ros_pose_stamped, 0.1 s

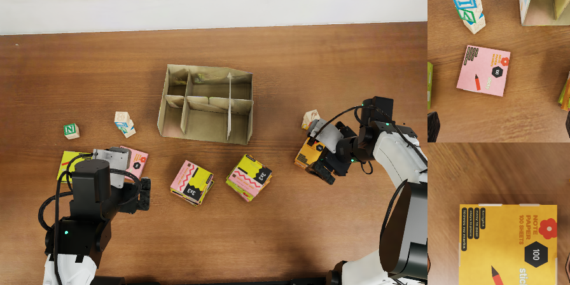R 322 -249 55, 23 38 -90, 82 -58 -3, 100. L 252 221 130, 62 -8 -78, -14 -99 -1, 100. Camera 32 33 899, 37 -2 -93, -3 -100 1
right_pose: {position: {x: 0.3215, y: -0.2487, z: 0.0546}, orientation: {x: -0.867, y: -0.445, z: -0.192, w: 0.118}}
right_gripper: {position: 0.0998}
left_pose: {position: {x: 0.2516, y: 0.2214, z: 0.1298}, orientation: {x: 0.942, y: -0.068, z: 0.329, w: 0.021}}
left_gripper: {position: 0.1002}

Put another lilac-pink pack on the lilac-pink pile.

right_pose: {position: {x: 0.3305, y: -0.2645, z: 0.1134}, orientation: {x: -0.876, y: -0.420, z: -0.222, w: 0.090}}
right_gripper: {position: 0.1000}
left_pose: {position: {x: 0.2510, y: 0.1584, z: 0.1181}, orientation: {x: 0.948, y: -0.158, z: 0.273, w: 0.040}}
